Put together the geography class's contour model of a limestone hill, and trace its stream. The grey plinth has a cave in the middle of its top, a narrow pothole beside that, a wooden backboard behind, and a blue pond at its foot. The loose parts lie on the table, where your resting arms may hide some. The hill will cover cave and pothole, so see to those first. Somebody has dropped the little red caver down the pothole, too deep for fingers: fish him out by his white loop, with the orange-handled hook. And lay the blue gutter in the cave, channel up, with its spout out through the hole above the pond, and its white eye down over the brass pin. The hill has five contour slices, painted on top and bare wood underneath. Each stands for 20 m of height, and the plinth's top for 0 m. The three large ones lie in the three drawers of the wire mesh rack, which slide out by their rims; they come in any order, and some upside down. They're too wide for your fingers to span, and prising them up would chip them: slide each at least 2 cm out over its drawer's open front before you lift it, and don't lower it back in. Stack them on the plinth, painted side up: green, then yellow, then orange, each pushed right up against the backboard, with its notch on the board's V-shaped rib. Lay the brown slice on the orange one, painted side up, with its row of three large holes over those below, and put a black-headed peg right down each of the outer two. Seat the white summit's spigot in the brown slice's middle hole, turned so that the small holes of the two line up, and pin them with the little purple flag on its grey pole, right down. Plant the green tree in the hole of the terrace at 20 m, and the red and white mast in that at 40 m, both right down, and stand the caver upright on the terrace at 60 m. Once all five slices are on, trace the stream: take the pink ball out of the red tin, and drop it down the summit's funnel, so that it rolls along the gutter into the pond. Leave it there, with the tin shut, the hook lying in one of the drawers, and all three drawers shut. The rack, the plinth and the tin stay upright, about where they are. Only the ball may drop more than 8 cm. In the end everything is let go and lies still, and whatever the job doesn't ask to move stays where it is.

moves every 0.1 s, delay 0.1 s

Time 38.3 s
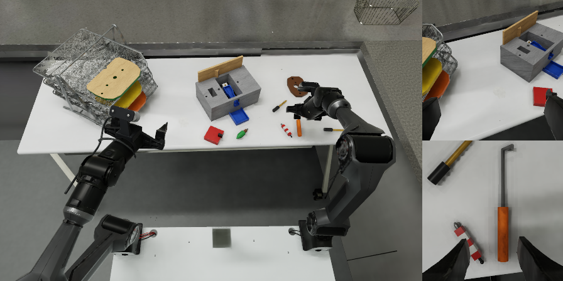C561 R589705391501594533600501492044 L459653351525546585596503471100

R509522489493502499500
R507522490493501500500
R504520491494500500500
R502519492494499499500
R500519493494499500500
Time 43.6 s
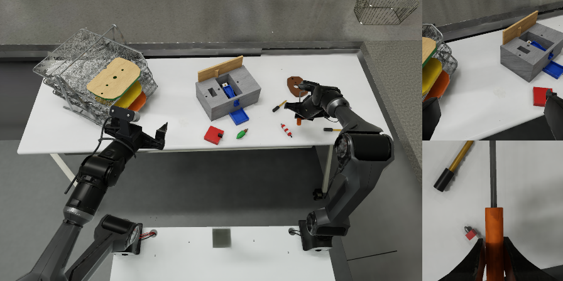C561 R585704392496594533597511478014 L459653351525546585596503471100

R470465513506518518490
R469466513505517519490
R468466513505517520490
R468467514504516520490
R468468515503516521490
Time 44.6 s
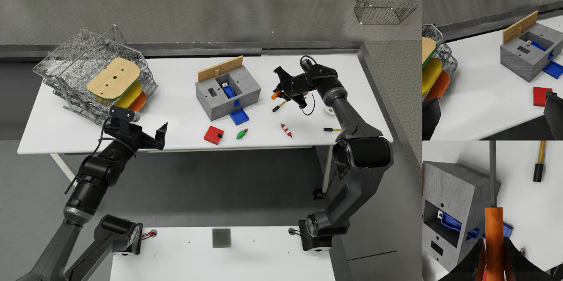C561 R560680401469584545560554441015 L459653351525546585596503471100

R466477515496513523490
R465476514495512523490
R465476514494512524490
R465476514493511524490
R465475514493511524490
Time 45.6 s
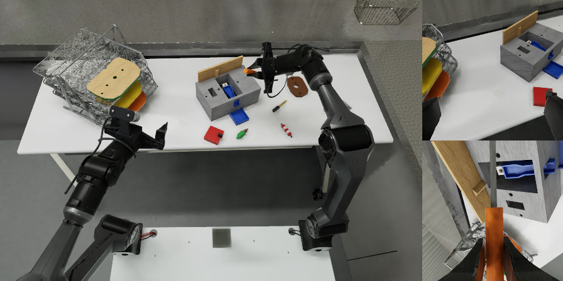C561 R534666410441568543503555417015 L459653351525546585596503471100

R463474511489506525490
R463475510488505525490
R463475509487505525490
R463475508487504525490
R462475508486503525490
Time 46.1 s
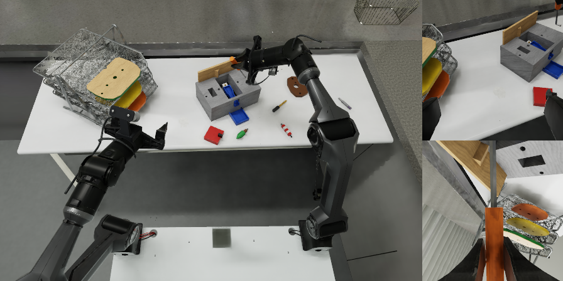C561 R520662416428557539481537409015 L459653351525546585596503471100

R462475507486502525490
R462475506486501525490
R462476506486499525490
R462476505486498526490
R473477500491498520490
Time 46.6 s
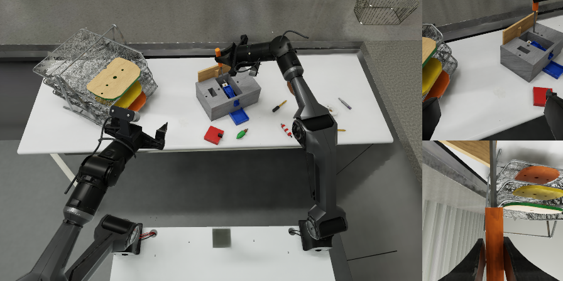C561 R506661421416544532470510405015 L459653351525546585596503471100

R485476495496499514490
R493473494500499509490
R496471494502499508490
R496470494502499508490
R496472494502499507490
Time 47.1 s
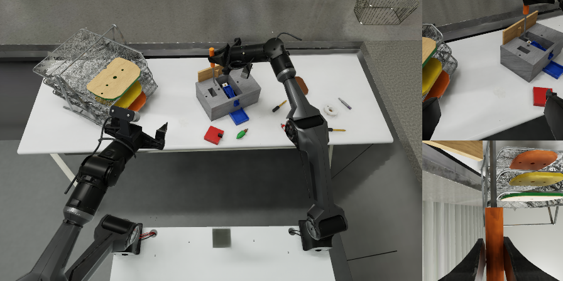C561 R501662422412539528469500405015 L459653351525546585596503471100

R497474495502499506490
R498480496502500504490
R499496497
R500512499
R500522502
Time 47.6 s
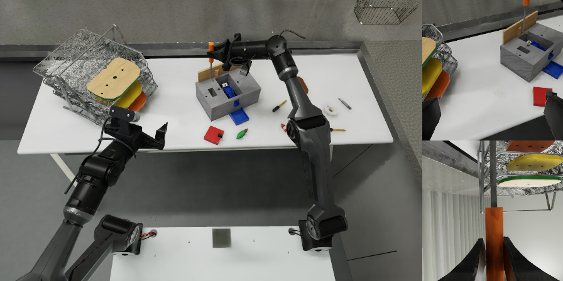C561 R500656420410533528470500405015 L459653351525546585596503471100

R500524504
R500520503
R500513502
R499511501
R499510500
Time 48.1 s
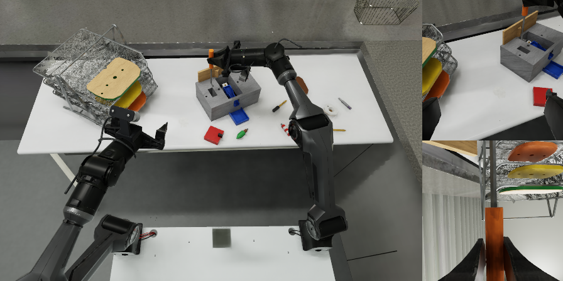C561 R501663421410533529469500405015 L459653351525546585596503471100

R499512500
R499513499
R499513499
R499511499
R499508498
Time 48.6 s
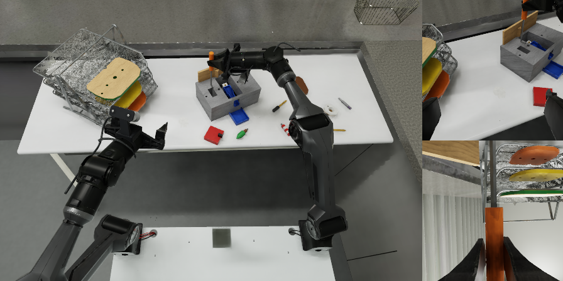C561 R501666421410533530468500405015 L459653351525546585596503471100

R499506498
R499505498
R499505498
R499505498
R499504498
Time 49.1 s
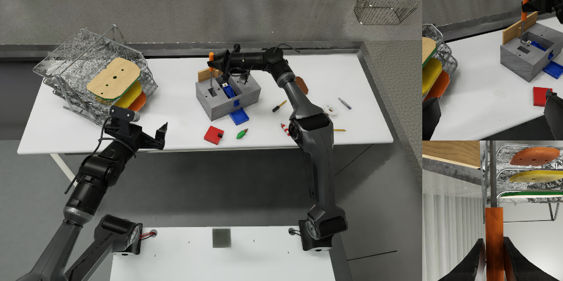C561 R501667422410533530468501405015 L459653351525546585596503471100

R499504498
R499503498
R499503498
R499502498
R499502499
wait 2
R500504500
R501508500
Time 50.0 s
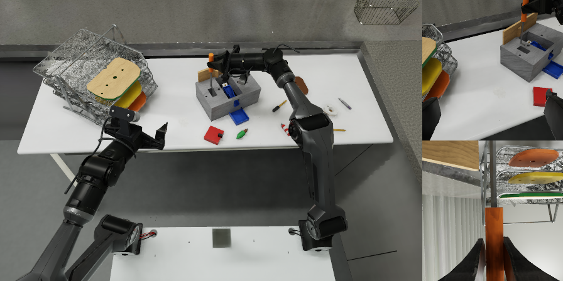C561 R501668421410533530469501405015 L459653351525546585596503471100

R500514500
R500516501
R500517502
R500518502
R500519502
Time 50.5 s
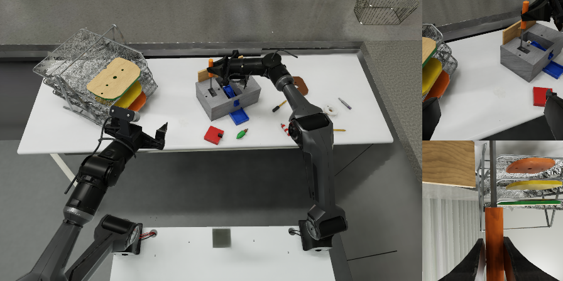C561 R500673420410533528470500405015 L459653351525546585596503471100

R500518502
R500515502500500501490
R499510501
R500509501
R500510501
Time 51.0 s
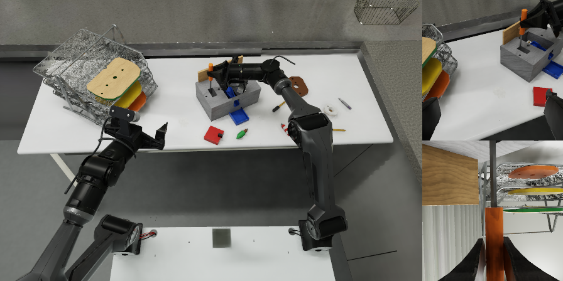C561 R500678421410532530469501405015 L459653351525546585596503471100

R500511500
R500513500
R500511500
R500508500
R500505499
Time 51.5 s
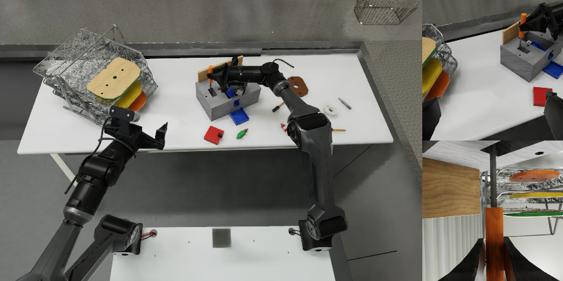C561 R500682421410532530469501405015 L459653351525546585596503471100

R500503499
R500503499
R500502499
hold
hold
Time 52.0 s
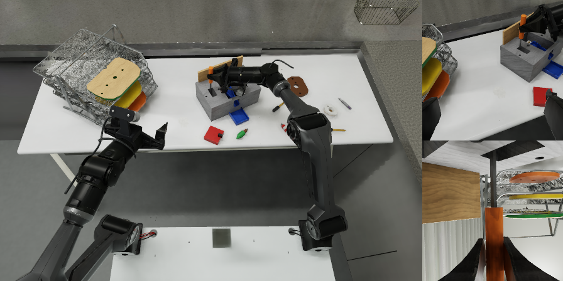C561 R500683421410533530469501405015 L459653351525546585596503471100

hold
R501501498
R502501498
R502501498
R502499499
R502498500
R502497500
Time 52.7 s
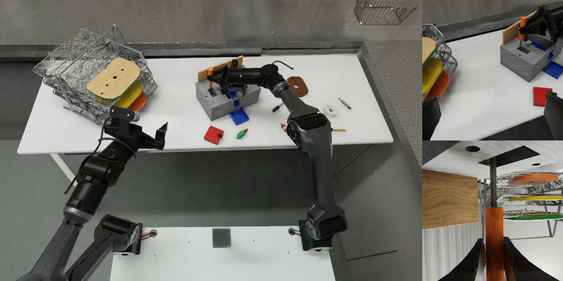C561 R500684421410533529469500405015 L459653351525546585596503471100

R503497498
R504497496
R505497495
R505495494
R505495494
R504495494
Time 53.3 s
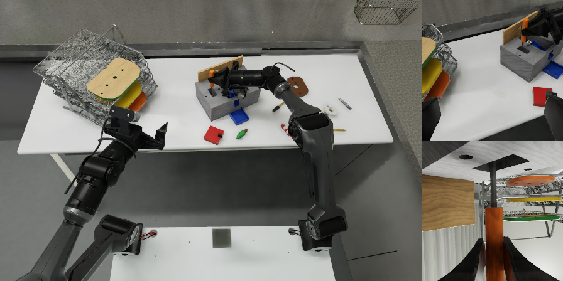C561 R502684419410533529469500405015 L459653351525546585596503471100

R503495496
R502496498
R502496500
R502497501
R502497501
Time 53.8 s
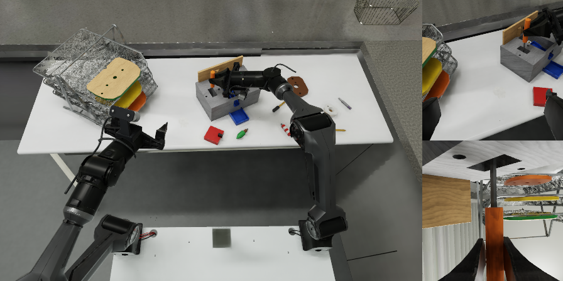C561 R502684418410533529469500405015 L459653351525546585596503471100

R502497500
R501497500
R501498500
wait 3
R500497500
R499494500
R499491500
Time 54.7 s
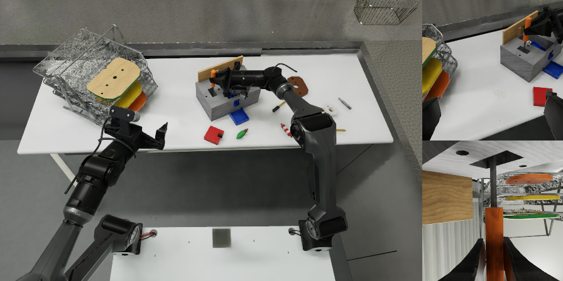C561 R503683418410532529469500405015 L459653351525546585596503471100

R499489500500500499490
R498486501
R496484502
R496481502
R495481502
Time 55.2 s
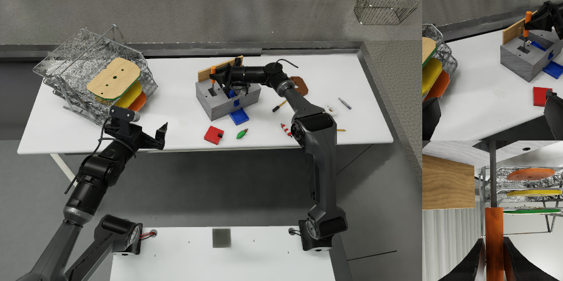C561 R503678419410533530468501405015 L459653351525546585596503471100

R496478501
R497476500
R497475500
R498474501
R499473501
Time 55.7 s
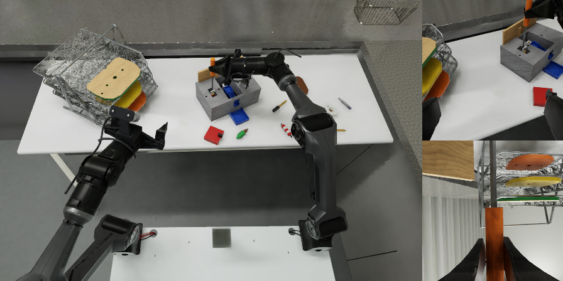C561 R502669419410533528470500405015 L459653351525546585596503471100

R499474502
R500474503
R500474505
R500486506
R501497508499503500490
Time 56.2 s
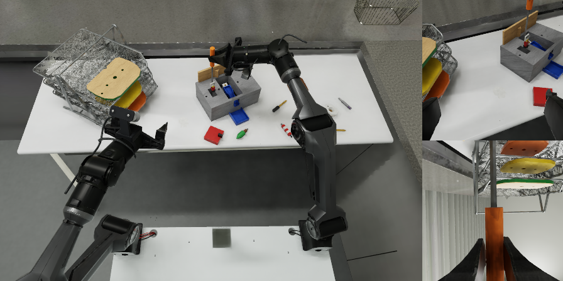C561 R501656417409533526473501404015 L459653351525546585596503471100

R501504509499504500490
R501505510500504500490
R501503510500505500490
R501503510500505501490
R501503510500504501490
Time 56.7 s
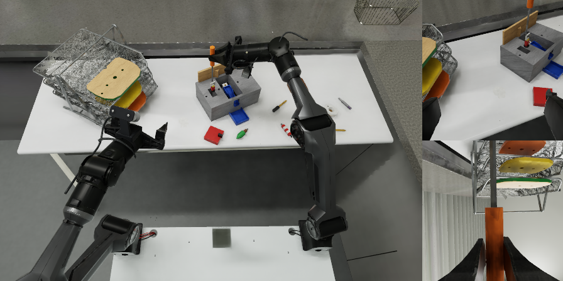C561 R501656417409534526473500404015 L459653351525546585596503471100

R500502508
R500501504
R500498502
R500496500
R500497499
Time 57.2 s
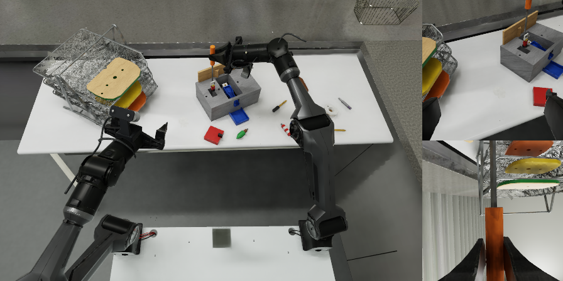C561 R502658420410534528470499405015 L459653351525546585596503471100

R500497499
R500497499
R500497499
R500497499
R500498499
R500498499
R499498499
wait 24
R509491503503502500490
R518482505505503501490
R527477508506505501490
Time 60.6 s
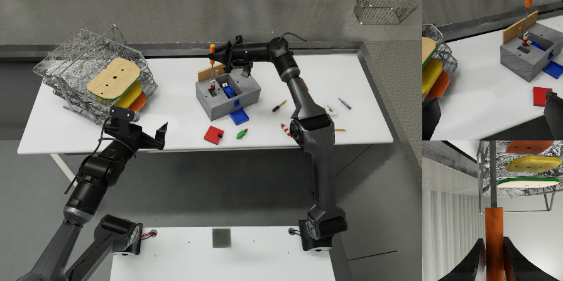C561 R502655419410533529470501405015 L459653351525546585596503471100

R533478511506506501490
R535482513505506501490
R536486513505506501490
R537491513504506501490
R538493513503506501490
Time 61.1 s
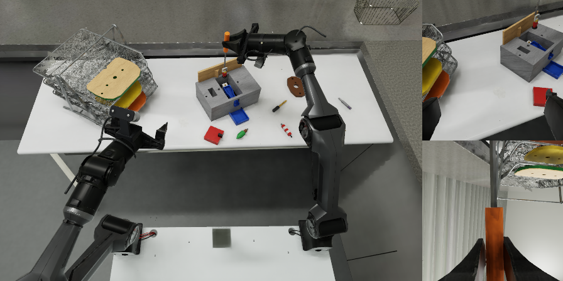C561 R514646424412529538463510408015 L459653351525546585596503471100

R538498513502506501490
R538503513500506501490
R538507513499506501490
R538510513499506500490
R538513513499506500490
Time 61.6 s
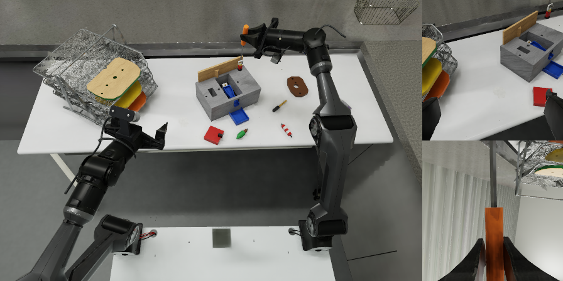C561 R529644429416527547455514412015 L459653351525546585596503471100

R538515513498506500490
R537516512498506501490
R537517512498506501490
R536520512497505501490
R536521512497505501490
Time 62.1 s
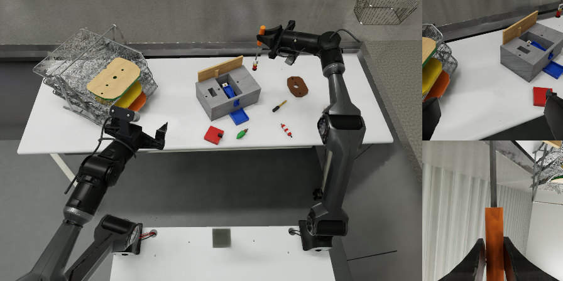C561 R543648433420527554448514416015 L459653351525546585596503471100

R534527512496505502490
R533533512495505502490
R531536512494504502490
R531537512493504502490
R529537511493504502490
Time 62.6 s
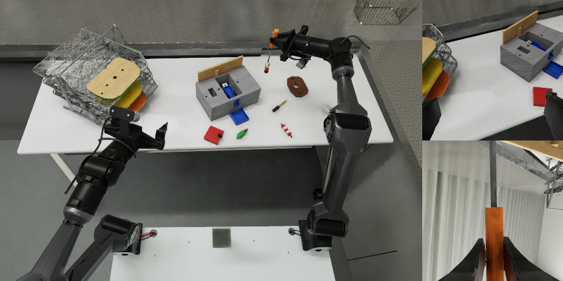C561 R556655438424528559442511419015 L459653351525546585596503471100

R528538510493503502490
R526539508493503502490
R525540508493503503490
R523540506494502503490
R521538506494502503490
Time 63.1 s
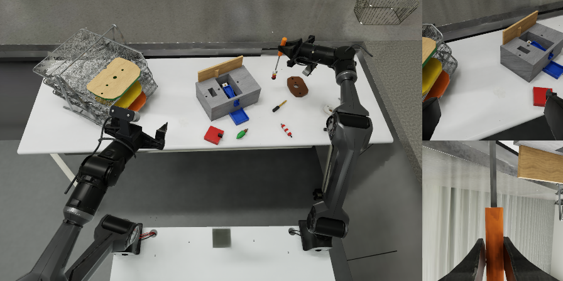C561 R566667441427532561437506422015 L459653351525546585596503471100

R516530503495501503490
R510520501496500502490
R504512499497499502490
R502508498497499502490
R502506498498499502490
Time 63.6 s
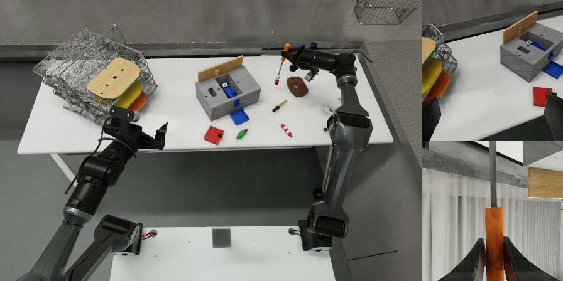C561 R571675443429533562435503424015 L459653351525546585596503471100

R502506497498499502490
R501506497498499502490
R501506498
R500506498
R499509497
R498511498
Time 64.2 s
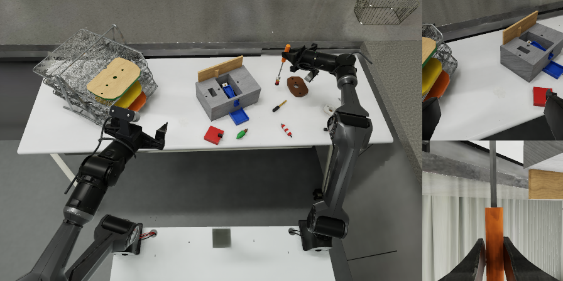C561 R572676443429533562435501424015 L459653351525546585596503471100

R498512499
R499513500
R499512500
R499511500
R499509501
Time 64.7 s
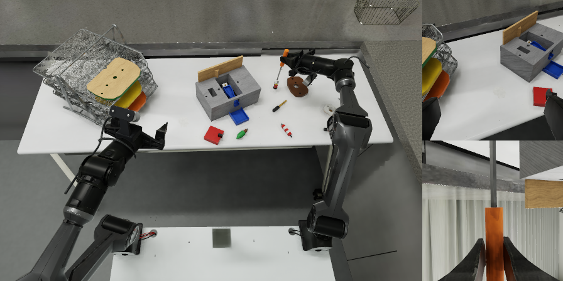C561 R571681443428533561436500423015 L459653351525546585596503471100

R499509501
R499509501
R498510501
R498507500
R498504500
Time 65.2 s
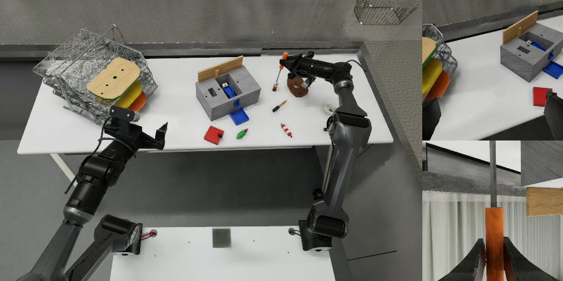C561 R571684443428533561435501424015 L459653351525546585596503471100

R497501500
R497500500
R497500500
R497500499
R497500499
R497500500
R498500500
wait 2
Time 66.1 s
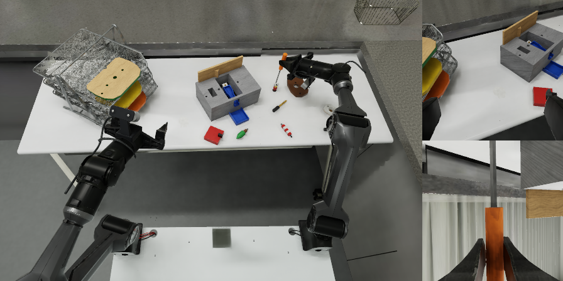C561 R571685443428533561435501424015 L459653351525546585596503471100

hold
hold
R500501500
R501502500
R501502500
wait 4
R500500502
R500500504
R500499506
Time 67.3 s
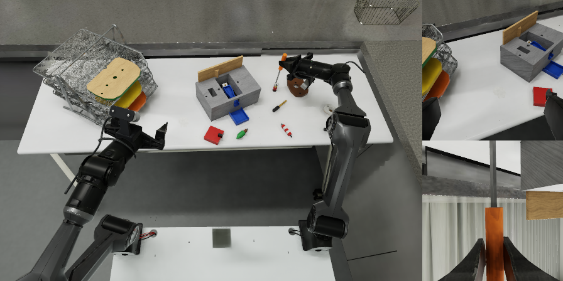C561 R571686443428533561435501424015 L459653351525546585596503471100

R499499507
R498499507
R498499506
R498499506
R498499506
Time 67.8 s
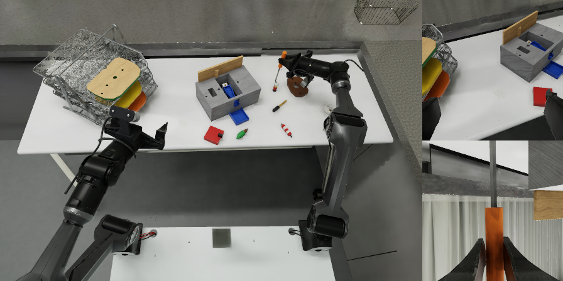C561 R571686447428532562435501424015 L459653351525546585596503471100

R497498505
R497498505
R498498503
R499498501
R499498500
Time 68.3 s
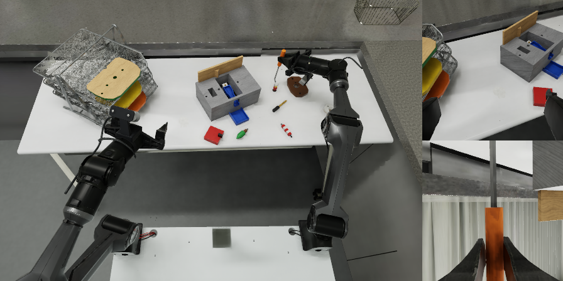C561 R571686449428532561435500424015 L459653351525546585596503471100

R500497500
R500497500
R499497500
R499497500
R500497500
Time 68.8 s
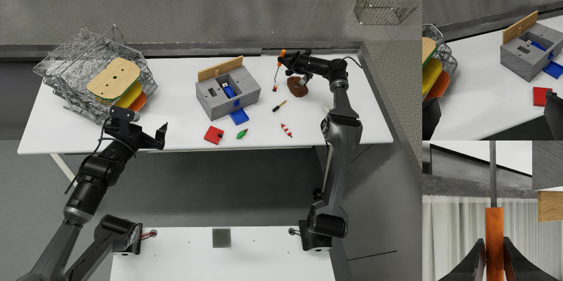C561 R571686449428533561435500424015 L459653351525546585596503471100

R500497500
R500498500
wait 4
R500489500
R501479499
R501470499
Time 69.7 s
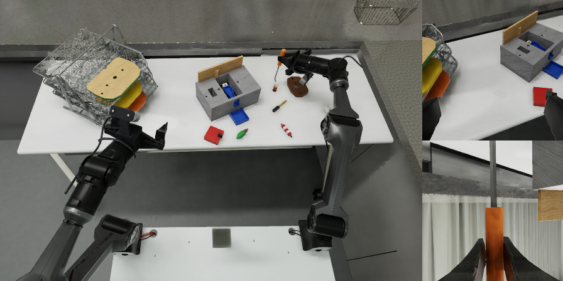C561 R571685449428533561435501424015 L459653351525546585596503471100

R502466498
R499474491500500493490
R497486485500499486490
R496497481501498479490
R495501481504497477490
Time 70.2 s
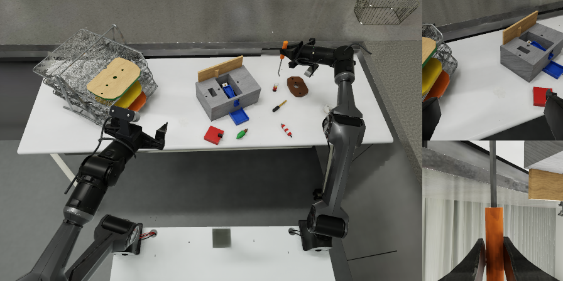C561 R569673445429539558439506421015 L459653351525546585596503471100

R497505481505496476490
R499508483506496476490
R500511484506496475490
R500512485506495475490
R501515486506494475490
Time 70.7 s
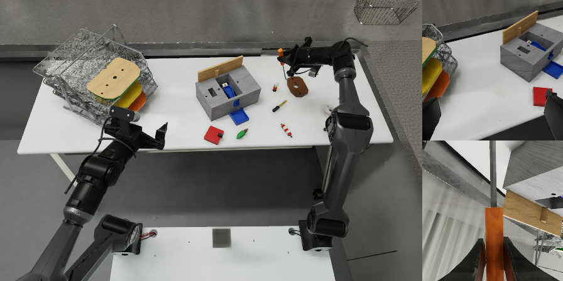C561 R565673434438557554453528416015 L459653351525546585596503471100

R501517486506493475490
R502519486506491476490
R502520487506491476490
R503521487506490476490
R503522488506489475490
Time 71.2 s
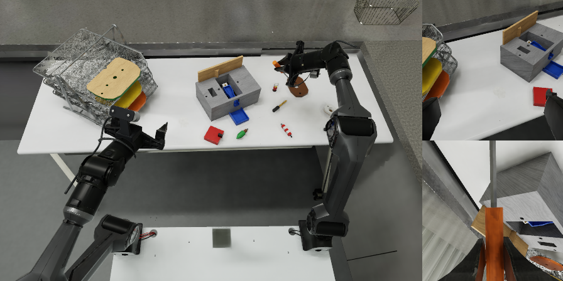C561 R563676424448570549477544413015 L459653351525546585596503471100

R504523488506488475490
R504524489506488476490
R505525489506487476490
R505525490506487476490
R505526490505486476490
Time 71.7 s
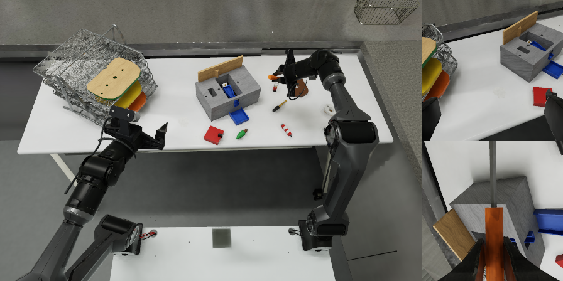C561 R560681415459580544508551414015 L459653351525546585596503471100

R505526491505485476490
R505526491505484476490
R505527491505483477490
R505528492505482477490
R506528492505482477490
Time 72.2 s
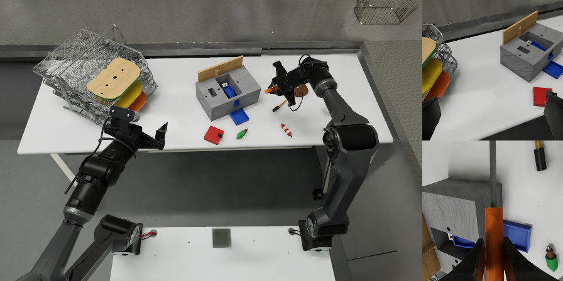C561 R558687407470587539540548422015 L459653351525546585596503471100

R506529492504481477490
R506529492504481477490
R505530493504480478490
R505531493503479478490
R505532494503479478490
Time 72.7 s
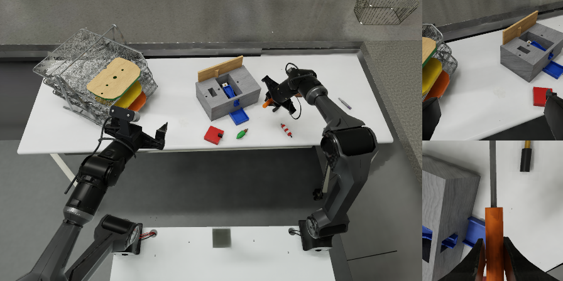C561 R556695399480592534568538437015 L459653351525546585596503471100

R505533493502478478490
R505534493502478479490
R505534493501477479490
R505535494501476480490
R505536494500476480490
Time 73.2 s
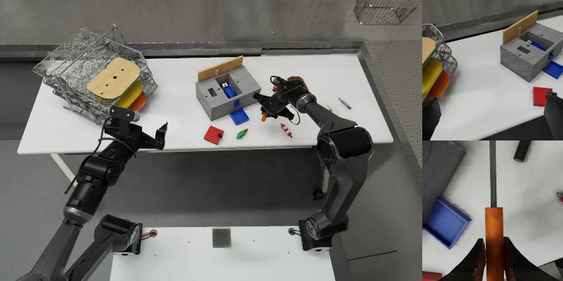C561 R554703392491595529588521459015 L459653351525546585596503471100

R505539494500475480490
R505540494499476481490
R506535497499481485490
R507526502500488489490
R508520505501492491490
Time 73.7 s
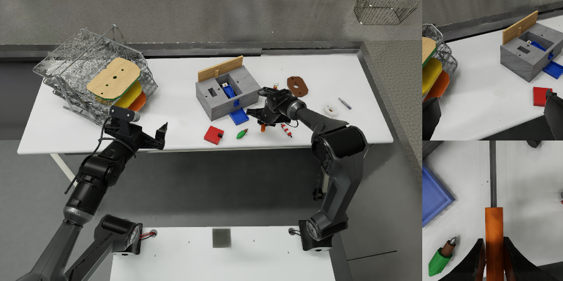C561 R553711387498597526598507481014 L459653351525546585596503471100

R508518506501494492490
R508518505501495493490
R508518505501495494490
R509518506500495494490
R508514504500496494490
